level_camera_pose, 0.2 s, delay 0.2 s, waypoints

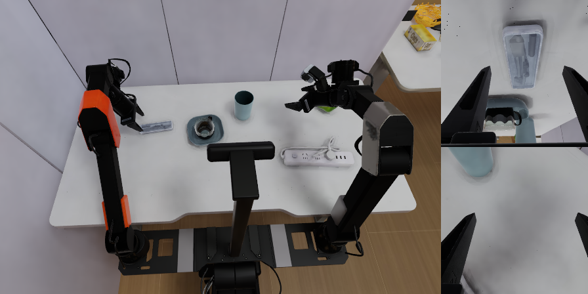R 248 676 602, -54 63 56, 71 -2 70, 93. L -309 783 582, 32 95 5, -12 -1 99, 69. Camera 833, -1 86 51, 100 1 0
R562669400446563556571498570093 L423696395532595505488499599069

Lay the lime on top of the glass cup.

R575673404446564555571499571094 L422695395534594506482501598068
